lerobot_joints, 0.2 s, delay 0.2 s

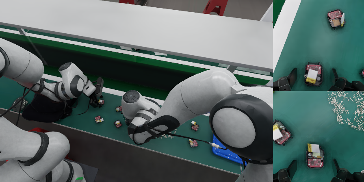R joints 1 29 43 -135 -41 151 115, 327 69 15, 0 0 -100, -61 -79 0, 76. L joints -119 -26 133 -147 -1 164 91, 453 326 16, 8 -32 -95, -96 -27 1, 73. Camera 13 -42 869, 56 15 -81, 26 -97 0
{"right_j1.pos": 1.1, "right_j2.pos": 29.2, "right_j3.pos": 42.6, "right_j4.pos": -135.0, "right_j5.pos": -41.1, "right_j6.pos": 151.2, "right_j7.pos": 115.0, "right_grip.pos": 84, "left_j1.pos": -119.1, "left_j2.pos": -25.6, "left_j3.pos": 132.9, "left_j4.pos": -146.8, "left_j5.pos": -0.5, "left_j6.pos": 164.3, "left_j7.pos": 91.4, "left_grip.pos": 82}

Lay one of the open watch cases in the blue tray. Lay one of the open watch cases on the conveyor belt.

{"right_j1.pos": 1.2, "right_j2.pos": 29.4, "right_j3.pos": 42.5, "right_j4.pos": -135.0, "right_j5.pos": -41.2, "right_j6.pos": 151.3, "right_j7.pos": 115.1, "right_grip.pos": 85, "left_j1.pos": -119.0, "left_j2.pos": -25.3, "left_j3.pos": 132.8, "left_j4.pos": -146.9, "left_j5.pos": -0.4, "left_j6.pos": 164.3, "left_j7.pos": 91.3, "left_grip.pos": 82}
